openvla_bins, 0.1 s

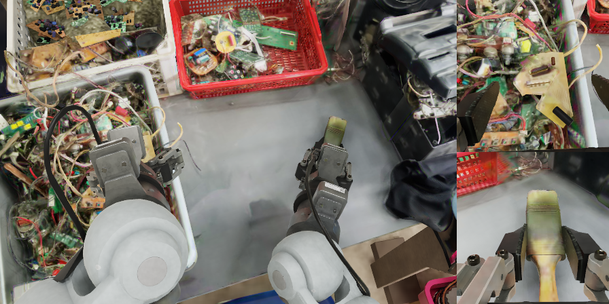R 189 -13 857, 30 -54 79, 94 32 -14, 34. L -141 9 714, -18 -26 95, 96 -26 11, 82. Camera 825, 0 -40 -92

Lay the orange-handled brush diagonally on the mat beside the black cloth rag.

135 127 132 128 134 139 42 128 128 134 128 129 128 210
